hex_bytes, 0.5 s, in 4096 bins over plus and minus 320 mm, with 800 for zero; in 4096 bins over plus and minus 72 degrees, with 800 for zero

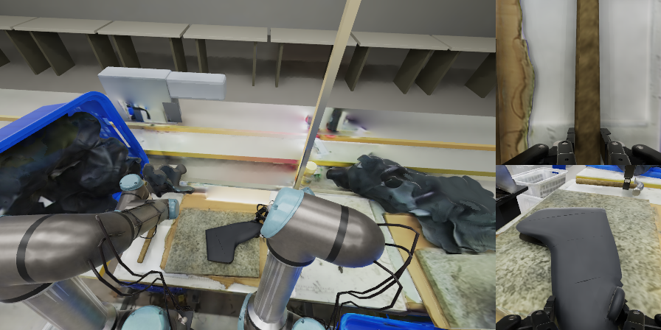R 53 945 457, -73 65 -20, -27 0 96, 66. L -429 956 502, 0 100 1, -100 0 7, 30. Camera 986, 2 73 68, 100 -2 0

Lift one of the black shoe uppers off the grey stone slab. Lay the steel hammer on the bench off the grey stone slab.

800800800800800800B407FD7FE7FB800800800FFF
